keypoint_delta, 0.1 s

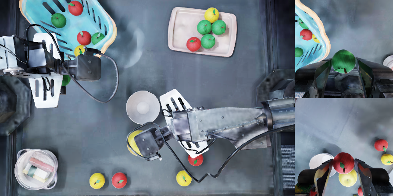R 84 573 -22, -1 100 0, 46 0 -89, 46. L -213 534 86, -4 100 1, 5 2 -100, 43. Camera 719, 0 100 7, 100 0 0

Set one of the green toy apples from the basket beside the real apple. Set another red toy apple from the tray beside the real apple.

R483501419498499481497500518 L520512438472497510497501483
